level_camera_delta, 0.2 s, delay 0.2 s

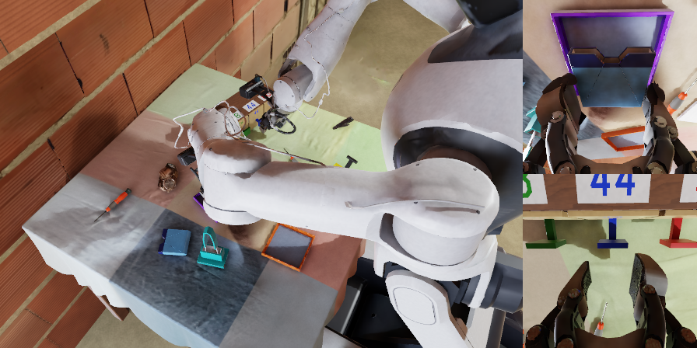R 21 924 874, -30 91 29, 70 0 72, 46. L -105 926 620, -1 100 -1, 74 1 67, 68. Camera 969, 0 80 60, 100 0 0

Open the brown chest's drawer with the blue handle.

R489499512500500501501 L500500500500500500460
